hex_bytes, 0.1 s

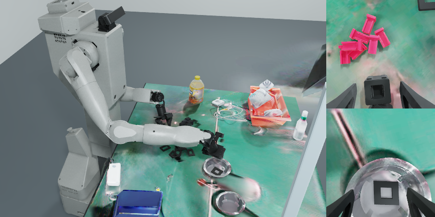R 295 1223 1325, 36 87 34, 80 -11 -59, 66. L 18 1292 1663, 24 88 -41, -86 0 -52, 53. Camera 1324, 0 56 83, 100 0 0

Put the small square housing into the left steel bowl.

85777E7F07818937DF4277FA7EB80880B7F77FE6BE
